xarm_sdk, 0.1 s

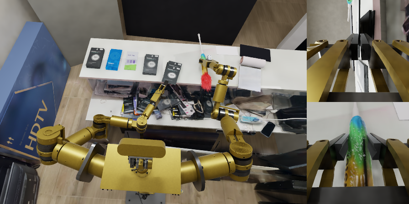R 822 -395 363, 75 2 -66, 3 -100 1, 32. L 577 -105 369, 90 -38 -20, -20 4 -98, 4. Camera -142 -37 1464, 45 1 -89, 7 -100 2
right.set_servo_cartesian([822.3, -395.4, 362.7, 179.6, -48.7, 2.3])
right.set_gripper_position(303)
left.set_servo_cartesian([577.4, -104.6, 368.6, -101.7, -2.0, -112.4])
left.set_gripper_position(36)

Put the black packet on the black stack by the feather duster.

right.set_servo_cartesian([821.3, -395.6, 353.1, 180.0, -48.6, 2.1])
right.set_gripper_position(0)
left.set_servo_cartesian([580.5, -106.2, 373.1, -104.0, -1.8, -112.8])
left.set_gripper_position(218)
